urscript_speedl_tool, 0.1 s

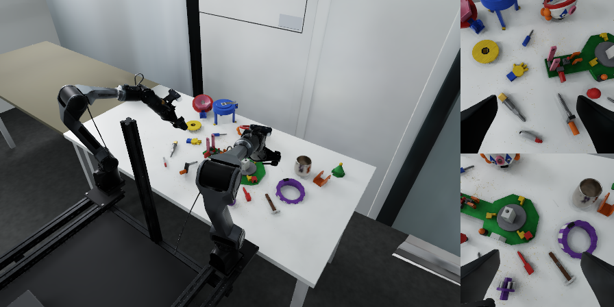R 116 744 880, 21 81 54, 93 1 -36, 99. L -223 747 1128, 45 82 36, 63 -1 -78, 99. Camera 948, 0 63 77, 100 -1 0

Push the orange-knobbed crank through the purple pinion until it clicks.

speedl(in_tool([0.000, 0.000, 0.000, 0.00, 0.00, 0.00]), a=5) # right
rq_move(0) # right
speedl(in_tool([0.000, 0.033, -0.087, -0.02, -0.15, -0.12]), a=5) # left
rq_move(0) # left
